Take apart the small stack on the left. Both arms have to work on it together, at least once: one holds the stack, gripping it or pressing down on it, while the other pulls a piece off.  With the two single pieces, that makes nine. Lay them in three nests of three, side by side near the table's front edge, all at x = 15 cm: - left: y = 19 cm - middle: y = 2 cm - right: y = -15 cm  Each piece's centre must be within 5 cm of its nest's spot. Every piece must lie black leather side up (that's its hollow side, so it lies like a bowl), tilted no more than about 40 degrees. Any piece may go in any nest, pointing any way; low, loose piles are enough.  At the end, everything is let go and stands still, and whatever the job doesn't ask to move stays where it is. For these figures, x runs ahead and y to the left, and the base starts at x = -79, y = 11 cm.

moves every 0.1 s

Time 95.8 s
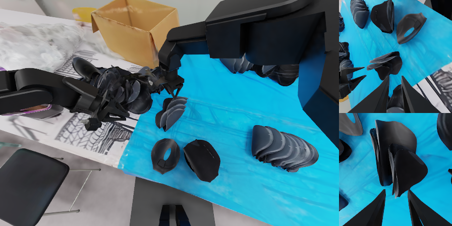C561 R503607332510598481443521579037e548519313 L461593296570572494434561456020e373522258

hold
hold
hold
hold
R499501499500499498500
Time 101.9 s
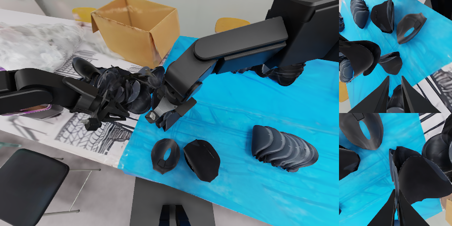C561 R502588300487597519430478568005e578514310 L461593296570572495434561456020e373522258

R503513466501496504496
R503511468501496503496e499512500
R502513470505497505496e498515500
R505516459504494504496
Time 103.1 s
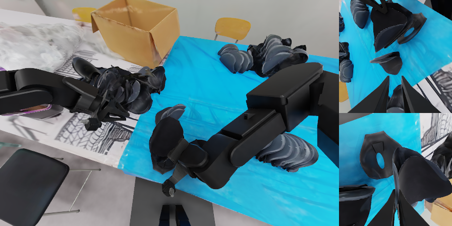C561 R503607269459584536433446550005e580550304 L461593296570572495434561456020e373522258

R503532480503497506496e524548467
R505526487
R505523496500501498496
R500519503504499500496e510516484
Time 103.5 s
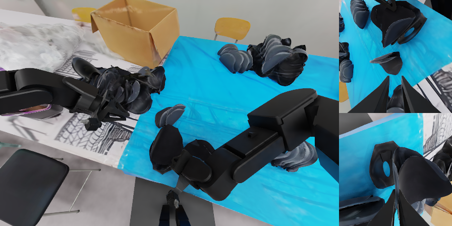C561 R503615263452579537435439545005e587564294 L461593296570572495434561456020e373522258

R502520501e512519481
R504516498498503499496
R500506504500501499518
R500502507502501499518
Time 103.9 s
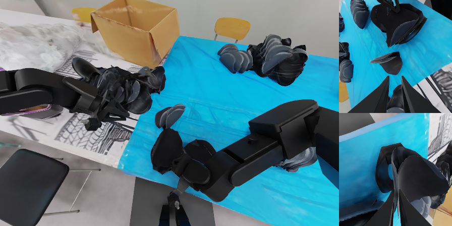C561 R504619261452580536435440546014e590569290 L461593296570572495434561456020e373522258

R500502505502501499514e505505493
R501501504e506506492
R503500499
R505497497
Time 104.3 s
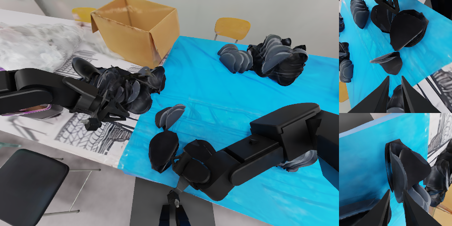C561 R505619263453580538435440546021e592570288 L461593296570572495434561456021e373522258

R506489496
R508481492499499500500
R509472497496499500527
R508466506495500500527e513478508
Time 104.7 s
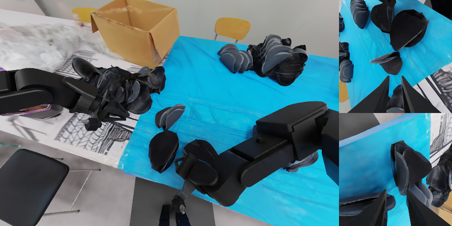C561 R509613260456583533434445550040e595566289 L461593296570572495434561456021e373522258

R505462527494502499515e514462517
R503464534489502498500
R500470547494502499500
R501481548495503498500
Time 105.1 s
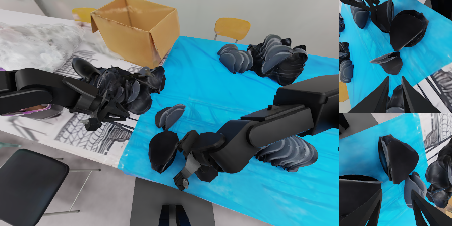C561 R510601270458589518433456560048e599548296 L461593296570572495434561456021e373522258

R504492544492504495500
R503495548493504495500
R502495552494505495500
R503498551493505495500
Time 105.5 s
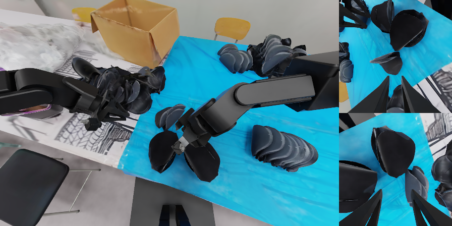C561 R511599284464593504433471568048e601535300 L461593296570572495434561456021e373522258

R502499537497504497500e500488503
R501498536496504497500e497490504
R500498532490502497500
R501497548492504495500
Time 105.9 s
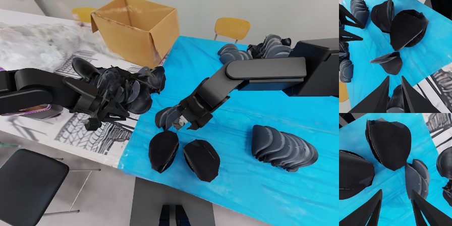C561 R513599293467594495434481573048e601531301 L461593296570572495434561456021e373522258

R497495538497503497500
R497501535496503497500
R499505532490501497500
R499506542491503496500
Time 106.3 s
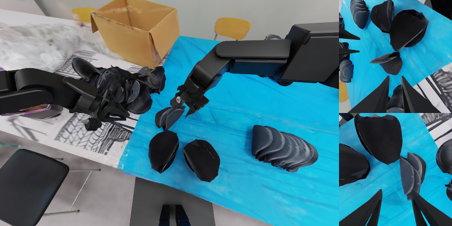C561 R512598307470594483435493576048e594526304 L461593296570572495434561456021e373522258

R500511542491505495500
R501520535489504494500
R500523530490503494500
R499522524492504495500
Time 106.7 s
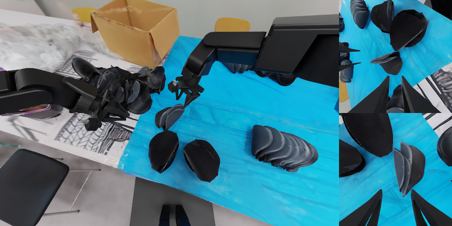C561 R512603319474592471438507578048e584527308 L461593296570572495434561456021e373522258

R500523515493503496500
R501521510494501497500
R499516507495501498500
R497512506496501499500
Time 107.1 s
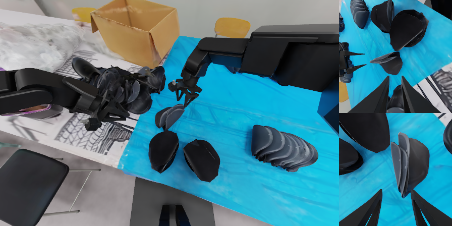C561 R514610323477590465440515579048e578531310 L461593296570572495434561456021e373522258

R496508504
R495507502498500499500e485498504
R496507501497499499500e483496504
R500508504498498496500
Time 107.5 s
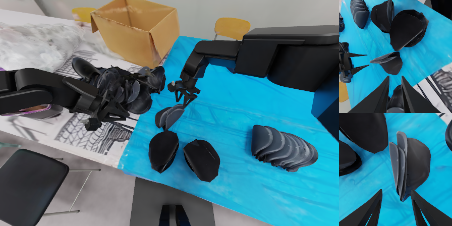C561 R513613324476589461441518579048e574532310 L461593296570572495434561456021e373522258

R499505506
R499504504499500498500
R498501501e490495502
R496501499e491495502
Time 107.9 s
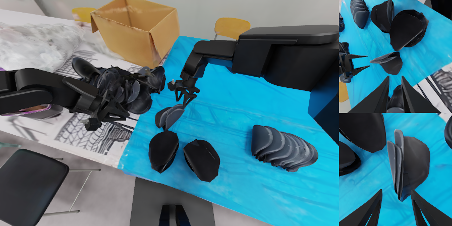C561 R513614325476588459442520579048e572532311 L461593296570572495434561456021e373522258

R499501499501498498500
R498498501
R499497500
R498498500
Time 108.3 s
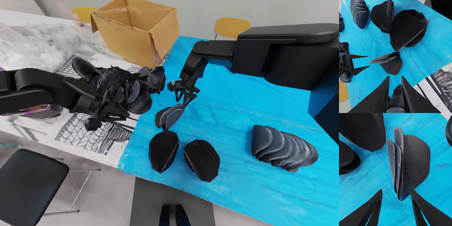C561 R513614325476589460442520579048e571532311 L461593296570572495434561456021e373522258

R497498500
hold
hold
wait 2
R500503499
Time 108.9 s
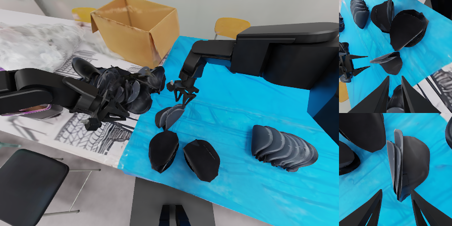C561 R512614325477589460441520579048e570531311 L461593296570572495434561456021e373522258

R499505498
R497511494499499500500
R495517491e490505501
R492521487497500501500e489508500
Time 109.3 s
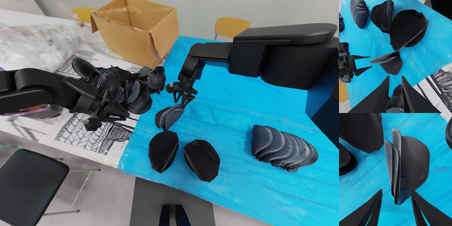C561 R511616325476589461441519579048e569532311 L461593296570572495434561456021e373522258

R498522487
R496517490
R498516491
R499511493
